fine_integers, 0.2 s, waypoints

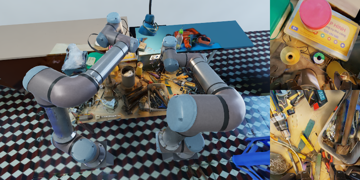R 495 -213 172, 4 -1 -100, -54 84 -3, 40. L 629 63 246, 5 -9 -99, 49 -87 11, 68. Camera -118 30 1006, 50 -3 -86, -8 -100 -1
49465,-21273,17183,-8792,29761,-345,3984,62863,6265,24619,29401,7667,386,6760

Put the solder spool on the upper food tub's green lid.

50196,-20351,15998,-9379,29847,-411,4029,63863,5061,22901,29974,6321,386,6760
